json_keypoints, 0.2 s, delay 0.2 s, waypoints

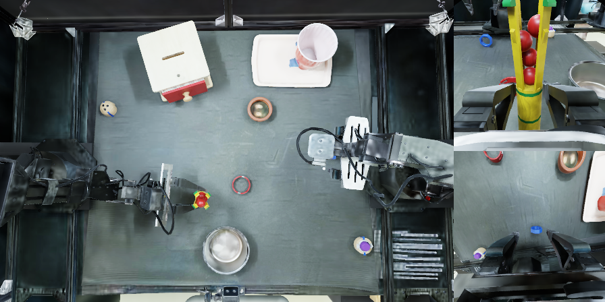R 47 -248 123, 2 21 -98, 99 -11 0, 61. L -56 70 87, -11 -97 -20, -99 11 1, 29. Camera 3 -6 849, 8 1 -100, 0 -100 -1
{"right": {"points": [44.1, -273.0, 240.6, 6.5, -243.7, 123.2, 87.4, -253.0, 123.2]}, "left": {"points": [-42.8, 186.5, 111.6, -80.0, 72.4, 87.3, -31.3, 67.1, 86.9]}}

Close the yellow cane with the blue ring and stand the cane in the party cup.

{"right": {"points": [60.3, -288.1, 195.2, 21.2, -272.1, 75.5, 102.9, -284.4, 75.7]}, "left": {"points": [-40.2, 185.4, 130.4, -61.9, 68.8, 109.7, -42.0, 66.8, 109.7]}}
